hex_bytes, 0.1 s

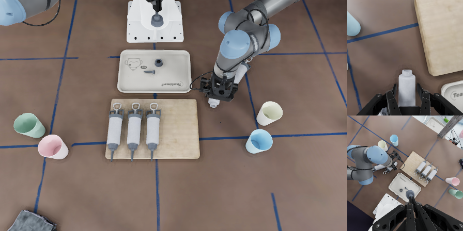R -27 404 491, 0 100 -1, -79 0 -61, 5. L 197 792 450, 1 100 0, -98 1 20, 63. Camera 809, 3 91 41, 100 -4 0

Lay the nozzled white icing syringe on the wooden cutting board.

8007FF80A800800800FFE800800800800800800BF9
